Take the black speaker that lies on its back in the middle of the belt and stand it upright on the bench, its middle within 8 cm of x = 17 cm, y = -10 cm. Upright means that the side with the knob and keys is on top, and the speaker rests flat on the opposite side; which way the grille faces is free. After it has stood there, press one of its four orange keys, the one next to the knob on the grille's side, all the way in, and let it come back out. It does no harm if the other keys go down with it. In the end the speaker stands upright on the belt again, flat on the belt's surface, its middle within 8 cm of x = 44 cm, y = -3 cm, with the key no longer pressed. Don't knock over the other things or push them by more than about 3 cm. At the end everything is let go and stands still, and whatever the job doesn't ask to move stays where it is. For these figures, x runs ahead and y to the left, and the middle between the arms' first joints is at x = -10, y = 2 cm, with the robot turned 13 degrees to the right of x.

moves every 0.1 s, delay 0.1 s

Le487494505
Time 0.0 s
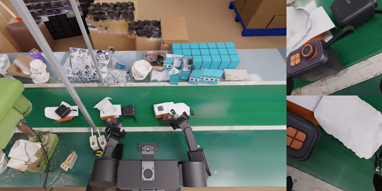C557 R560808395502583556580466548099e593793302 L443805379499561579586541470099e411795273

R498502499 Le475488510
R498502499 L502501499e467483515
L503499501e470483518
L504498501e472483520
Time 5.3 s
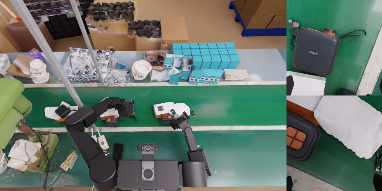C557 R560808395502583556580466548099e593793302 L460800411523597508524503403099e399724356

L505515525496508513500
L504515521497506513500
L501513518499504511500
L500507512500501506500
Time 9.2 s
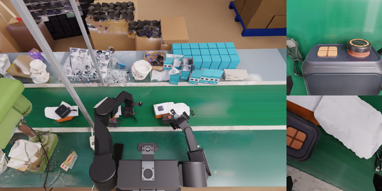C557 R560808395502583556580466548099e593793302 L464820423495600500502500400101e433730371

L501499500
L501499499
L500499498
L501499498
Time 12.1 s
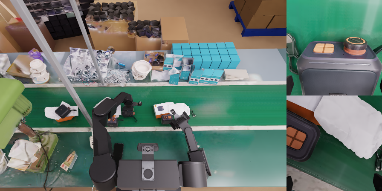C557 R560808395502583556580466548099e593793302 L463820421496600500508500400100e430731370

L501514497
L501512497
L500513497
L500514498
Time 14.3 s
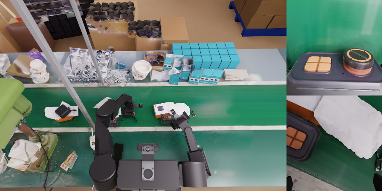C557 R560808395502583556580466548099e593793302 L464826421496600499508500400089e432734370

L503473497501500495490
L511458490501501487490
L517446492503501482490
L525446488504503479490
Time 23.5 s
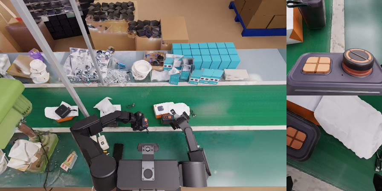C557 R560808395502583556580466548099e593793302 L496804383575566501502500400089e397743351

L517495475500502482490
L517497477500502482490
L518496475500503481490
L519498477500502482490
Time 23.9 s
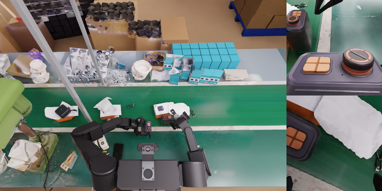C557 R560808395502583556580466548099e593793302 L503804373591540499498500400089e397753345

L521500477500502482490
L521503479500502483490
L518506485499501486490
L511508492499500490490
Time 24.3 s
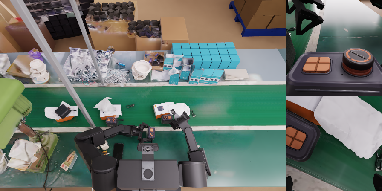C557 R560808395502583556580466548099e593793302 L511806363598517495495500400089e399761342

L507504498500500494490
L505505500501500496490
L505505500501500497490
L505507499500500498490
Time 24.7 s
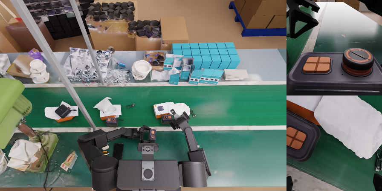C557 R560808395502583556580466548099e593793302 L512809362599511495495500400089e402765341

L504505498
L504505499500500498490
L504505498500500497490
L505506497
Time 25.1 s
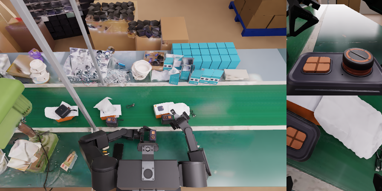C557 R560808395502583556580466548099e593793302 L513811362600508496496500400089e403767340

L504504498
L503500500
L502498501
L503497500
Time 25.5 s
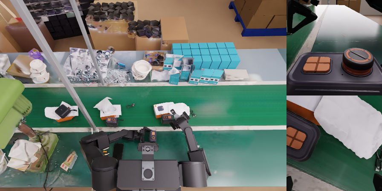C557 R560808395502583556580466548099e593793302 L513813361600508496496500400089e404768340

L503497500
L502497500
L502497500
L501498501
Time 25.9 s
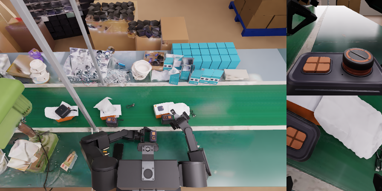C557 R560808395502583556580466548099e593793302 L514813361600507496496500400089e405768340

L500498501
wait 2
L500502501
L500504500
L500505500
L500507501
L499508502
L500507501
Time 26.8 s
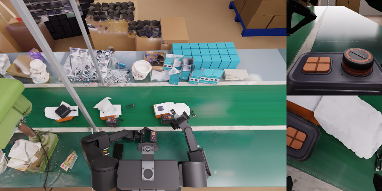C557 R560808395502583556580466548099e593793302 L514814361600507495495501400089e406769340

L500506500
L500505499
L500506499
L500506499
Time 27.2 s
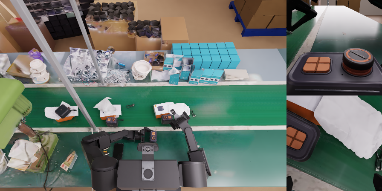C557 R560808395502583556580466548099e593793302 L514815362600507495495501400089e406769341

L500508498
L500500500500500500490
hold
hold
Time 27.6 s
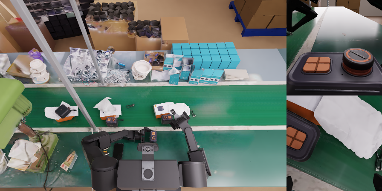C557 R560808395502583556580466548099e593793302 L514815362600506495495501400089e407769341

hold
L500500501500500500514
L500500501500500500512
L498500502500500500511
L497500502
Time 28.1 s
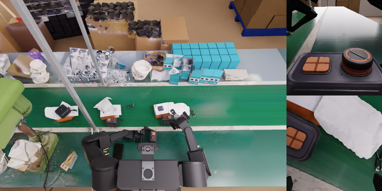C557 R560808395502583556580466548099e593793302 L514815362600506495495501400099e407769341

L491500504
L485500504
L475501505
L468501506
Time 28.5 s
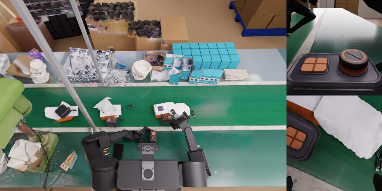C557 R560808395502583556580466548099e593793302 L511815361600504494494500400099e405768340

L473501506
L479495505501500509500
L480489504501500517500
L481476504502500516500
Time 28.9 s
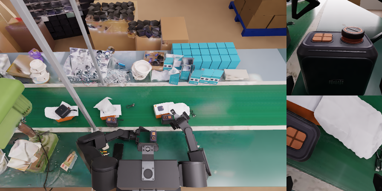C557 R560808395502583556580466548099e593793302 L502816363598520496496498400099e399763339

L484474502503501516500
L495481498502502508500
L500486497
L499497498
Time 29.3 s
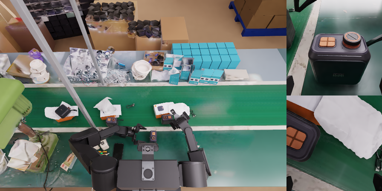C557 R560808395502583556580466548099e593793302 L499811363594534496495500400099e393756339

L499497500
L498497499
L498497500
L498498500
L498498502
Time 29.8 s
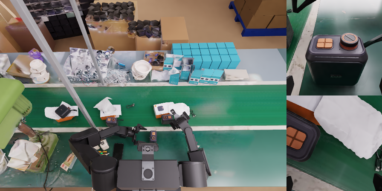C557 R560808395502583556580466548099e593793302 L499811363594534495495500400099e393756339

L498499501
hold
hold
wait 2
L502496501501500505460
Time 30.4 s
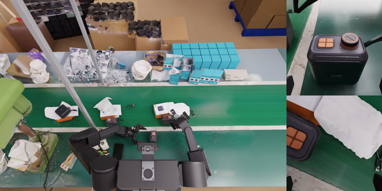C557 R560808395502583556580466548099e593793302 L498810363594534495495500400099e392755340

L504492501501500510460
L509482501502501513460
L511481500502501516460
L514480497502502516460
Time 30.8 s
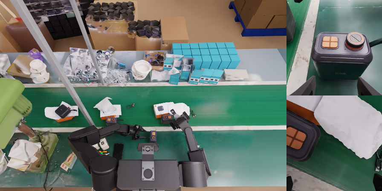C557 R560808395502583556580466548099e593793302 L499807365584554498498500400030e393751343

L516482495501502516470
L520483494501503515490
L520485494501504515500
L519489496501503516500
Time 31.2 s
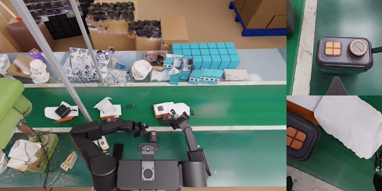C557 R560808395502583556580466548099e593793302 L502803365566575498498499400000e398745350

L519491497502503516500
L521493495501503516500
L520495496501503516500
L520500497501503516500
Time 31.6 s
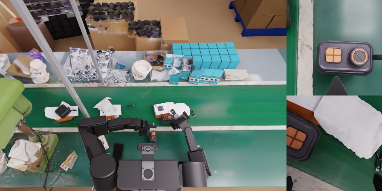C557 R560808395502583556580466548099e593793302 L507801365543590499497500400000e409742359

L517504498501502515500
L514504499500501509500
L508507503500500505500
L503509505501499505500
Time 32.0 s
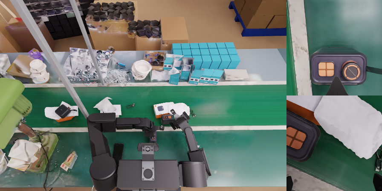C557 R560808395502583556580466548099e593793302 L512801363529596498494500400000e420741365

L502510505501499505500
L507508503500500504500
L506509504501499504500
L505507504501499503500
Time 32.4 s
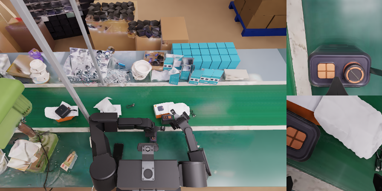C557 R560808395502583556580466548099e593793302 L512804363524597498495499400000e423741366

L503505503e509495504
L503503503e507495504
L502501504
L504501502
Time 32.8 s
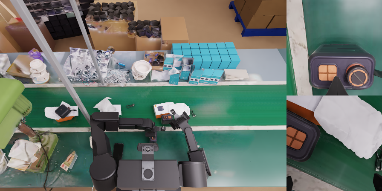C557 R560808395502583556580466548099e593793302 L511805364522598499495500400000e425740367

L504502502
L504501501
hold
hold
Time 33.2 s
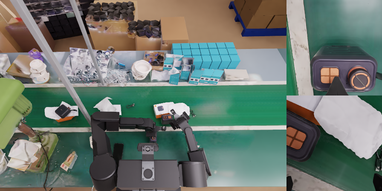C557 R560808395502583556580466548099e593793302 L512806364522598499495500400000e425740367

hold
L500502500
L499504500
L499505500
L499506500
L498507499
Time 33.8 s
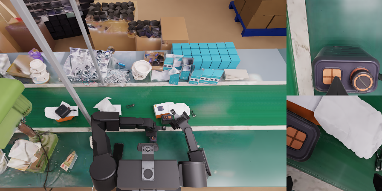C557 R560808395502583556580466548099e593793302 L512806365522598499496500400000e426740367

L498508498
L498509497
L497509497
L497510495
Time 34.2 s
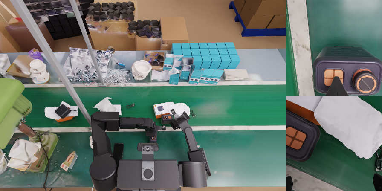C557 R560808395502583556580466548099e593793302 L512807365522598500496501400000e426740367

L496510495
L496511496
L495511495
L495513495
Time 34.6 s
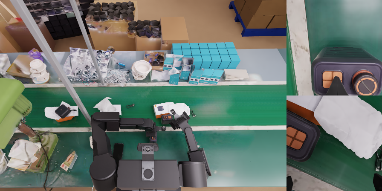C557 R560808395502583556580466548099e593793302 L512808365522597500495501400000e426740367

L494514494
L500500500500500500500
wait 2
L499502500
L498496500
L499490500
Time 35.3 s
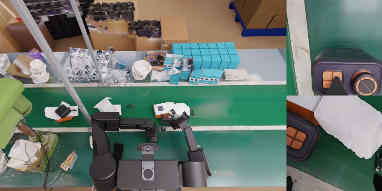C557 R560808395502583556580466548099e593793302 L512808365522597500495502400000e425740366

L496485500499500494500
L493483500499500489500
L489488501499499494500
L493494499
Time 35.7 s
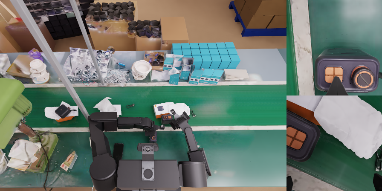C557 R560808395502583556580466548099e593793302 L510805366530595499497500400000e421740365

L502495496
L503495496
L503495496
L503495496
L503496497
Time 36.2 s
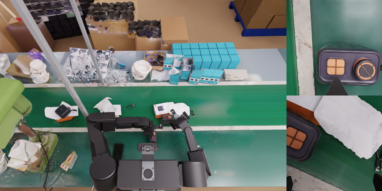C557 R560808395502583556580466548099e593793302 L510804366530595499497500400000e419739365

L502497499
L501498500
hold
hold
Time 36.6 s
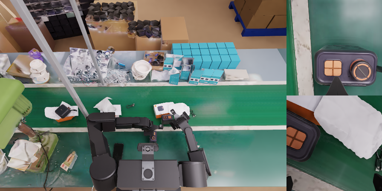C557 R560808395502583556580466548099e593793302 L510803365531595499496500400000e417739364

hold
L494497499500500493540
L488494496500500487540
L474498498500498486540
L471504496498497485540
L475512491497498485540
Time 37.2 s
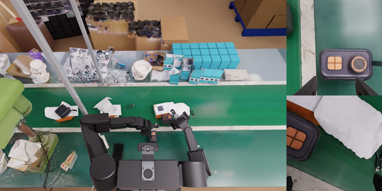C557 R560808395502583556580466548099e593793302 L506799365552585499495502400059e407739359

L477516492498499485540
L482515494497498492524
L489519499497497498510
L498518500499498497500
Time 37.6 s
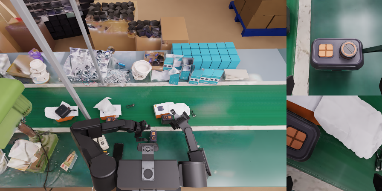C557 R560808395502583556580466548099e593793302 L502800362566575497494501400099e397742351

L498522500499498498500
L498522499
L498519500498498500500
L499518499498499499500
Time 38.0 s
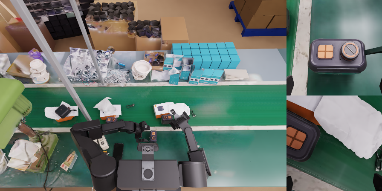C557 R560808395502583556580466548099e593793302 L503804363569572498495501400099e397744350

L498520498498499499500
L498521499499498499500
L497518498
L496515497
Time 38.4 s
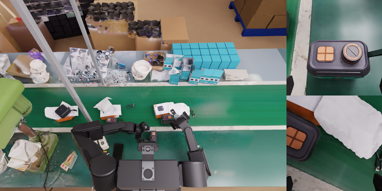C557 R560808395502583556580466548099e593793302 L503807362572570497495502400099e398746350

L496512499
L496511499
L496511499
L496511499
L497509499
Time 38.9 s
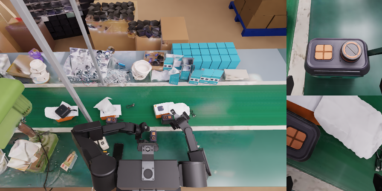C557 R560808395502583556580466548099e593793302 L503808362571570497495501400099e398747349

L498505500
L499503500
hold
hold
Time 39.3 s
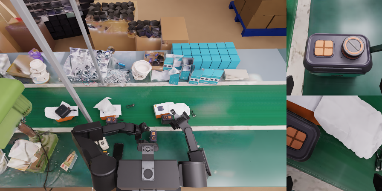C557 R560808395502583556580466548099e593793302 L503809363571570498496501400099e398748349

hold
hold
L508509499
L513516499
L516518497
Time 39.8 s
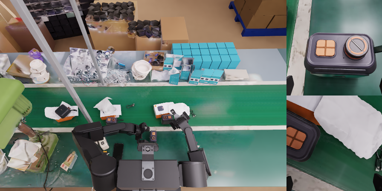C557 R560808395502583556580466548099e593793302 L505812363571570498496501400099e399749349

L508511498
L505509500
L506509500
L509509498
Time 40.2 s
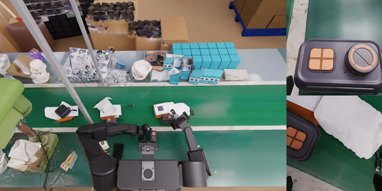C557 R560808395502583556580466548099e593793302 L508816363571570499497501400099e404753351

L507508497
L505507499
L504507499
L505507498
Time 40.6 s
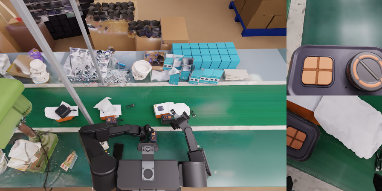C557 R560808395502583556580466548099e593793302 L511818363571570498497501400099e406755351

L506506499
L503504499
L501502499
L500502499
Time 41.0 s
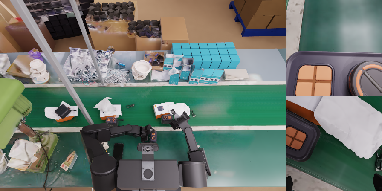C557 R560808395502583556580466548099e593793302 L513819363571570498496501400099e408756352

L499502499
L499501499
L500501498
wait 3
L500500499500500500460
L500500499500500500460
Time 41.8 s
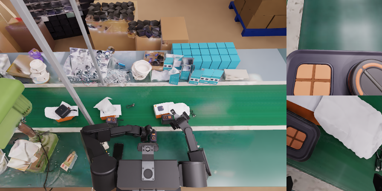C557 R560808395502583556580466548099e593793302 L512820362571570498496501400089e408756352

L500499500500500500460
L500499500500500500460
L501499500500500500460
hold
